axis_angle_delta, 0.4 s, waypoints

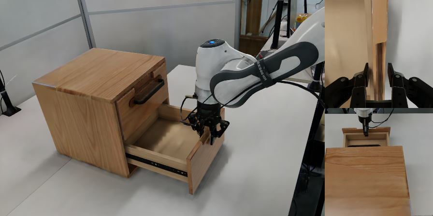R 496 34 127, 5 1 -100, -99 -9 -5, 34. Camera 128 733 765, 52 -67 -53, -82 -56 -9

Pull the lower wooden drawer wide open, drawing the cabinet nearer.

position: 0.5 0.0 0.0; rotation: 0.10 -0.99 0.04 0.2; gripper: 3.4
